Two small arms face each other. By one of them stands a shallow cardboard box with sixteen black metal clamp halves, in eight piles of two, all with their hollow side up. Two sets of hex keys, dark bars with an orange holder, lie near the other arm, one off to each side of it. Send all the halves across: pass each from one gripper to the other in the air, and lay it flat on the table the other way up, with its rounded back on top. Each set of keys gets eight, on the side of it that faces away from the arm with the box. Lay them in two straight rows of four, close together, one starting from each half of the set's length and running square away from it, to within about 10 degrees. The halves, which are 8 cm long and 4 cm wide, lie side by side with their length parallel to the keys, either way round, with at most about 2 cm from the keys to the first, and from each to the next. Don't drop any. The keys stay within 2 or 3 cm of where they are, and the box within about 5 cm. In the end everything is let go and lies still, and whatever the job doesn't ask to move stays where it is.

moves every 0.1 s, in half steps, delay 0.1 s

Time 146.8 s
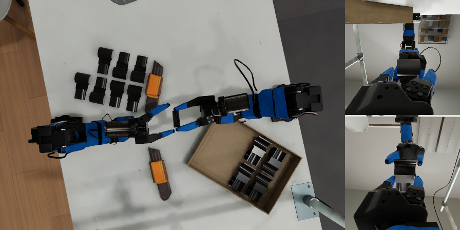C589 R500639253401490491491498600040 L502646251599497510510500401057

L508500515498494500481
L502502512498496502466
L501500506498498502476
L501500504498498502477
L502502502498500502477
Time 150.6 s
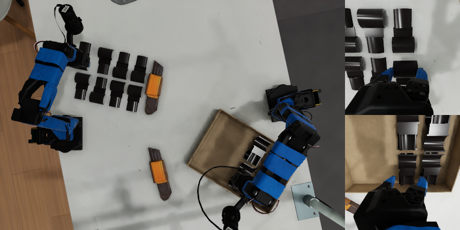C589 R546665209499600499414499551049 L432669292498600502598502479041

R500530500 L500526500500502500490
R500530500 L500530498
R500528500 L500528498
R504520501502500498495 L500522498
R506512499502500500495 L500516498
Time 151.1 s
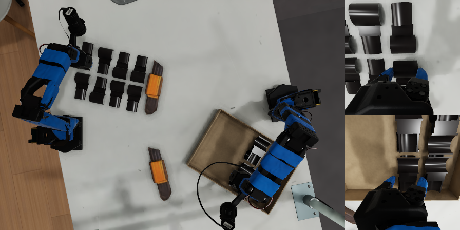C589 R546672209499600500414499551049 L432674293498600504597502478041

R507506495498500500491 L503510496500500500514
R505504497500502500494 L505506497500498500509
R503500496500502500475 L503504496498498500506
R500500500500502500478 L503504494
R500500500500502500479 L503492494
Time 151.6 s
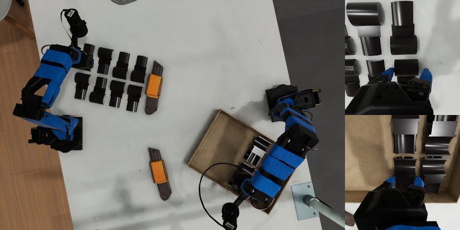C589 R548673209499600500414499550040 L433676293499600504597502477050

R498498500498502500479 L501482494
R498484498498500502479 L515472494506508499500
R498470498 L531468492513518496500
R494458501496504501490 L558468490530530490500
R486450498491506505490 L577476487541538484500
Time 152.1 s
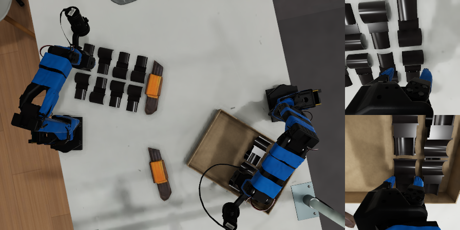C589 R548671209500600503414499550040 L438668293503599515595502468050

R465448501478514515490 L598474478555548472504
R447452504464520523490 L608472465556554464500
R422454523452532535490 L616470440553560453508
R408458537447538545490 L618468424553564445506
R396454560445546557490 L605472406543562442500
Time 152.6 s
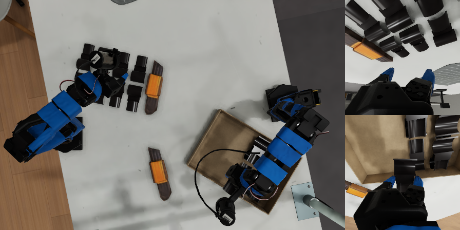C589 R536659211479595476424499565040 L468657285551570550568502427056

R388450574444552567490 L595474393535562440500
R393448593450554576490 L574478394525556443500
R401448607458554581490 L558482395516550446500
R419450613470550579490 L542482409511542453500
R433454613479548574490 L529484425505532464500
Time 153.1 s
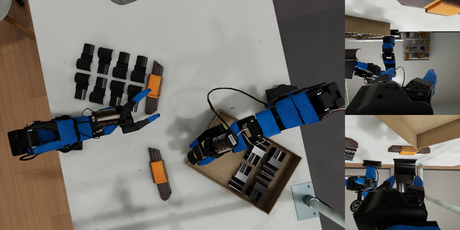C589 R511648230421551464459500591040 L491648261595517526526501403057

R454462594489538561490 L515490456501518478500
R468476580495532548490 L505500479499508492500
R482486552500520528490 L501504492
R491490531502512514490 L501504496
R496490512503504510490
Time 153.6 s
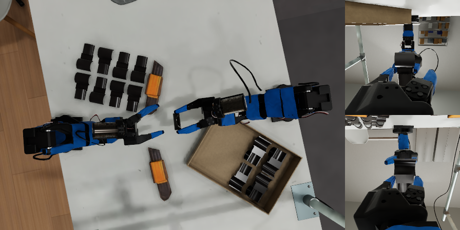C589 R500640252401503489489500599040 L495646250599499510510501401057

R497492508503502507490 L500504500
R499490506 L500504498
R499490506 L500504498
R499490506
R499490506503502505490
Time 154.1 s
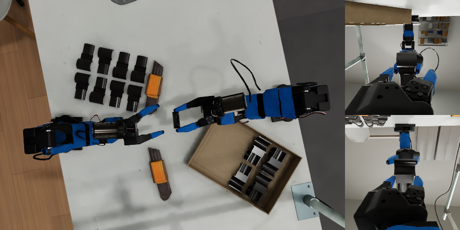C589 R500640253400502490490499600040 L495646250599500510510501401057

R500492502
R500492502
R500496502
hold
hold
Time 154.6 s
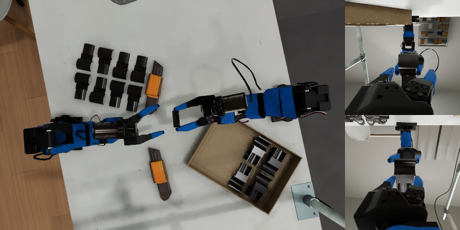C589 R500639253400500491491498600040 L495646250599500510510500401057

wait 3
L506502503
L513500506501498496500
L525500506
L533502507
L533500507
L532502505
